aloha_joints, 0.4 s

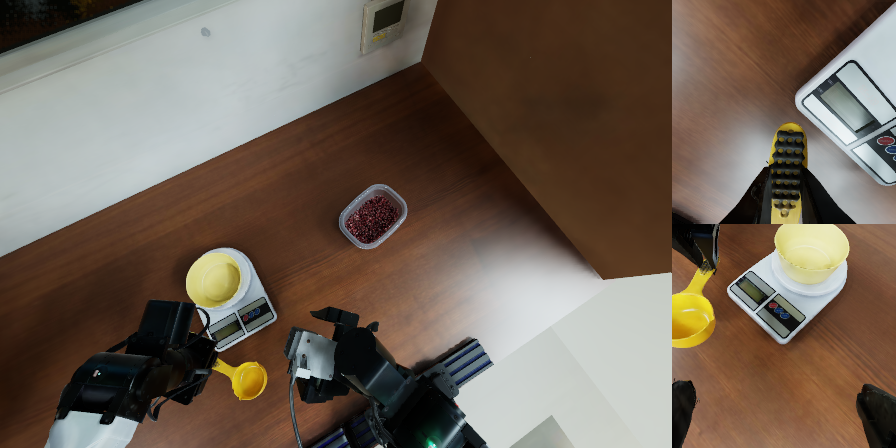R joints 16 40 35 -39 -18 -21, 213 -130 176, 57 49 -66, 69 -72 5, 89. L joints -34 106 82 -69 -1 -77, 277 66 99, -4 3 -100, 70 -72 -5, 19. Camera 226 -196 726, 27 -14 -95, -49 -87 0
[-0.600, 1.845, 1.439, -1.202, -0.012, -1.341, 0.19, 0.272, 0.697, 0.607, -0.684, -0.319, -0.362, 0.93]

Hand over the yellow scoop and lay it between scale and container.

[-0.682, 1.887, 1.563, -1.238, -0.006, -1.564, 0.06, 0.336, 0.819, 0.708, -0.767, -0.370, -0.434, 0.92]
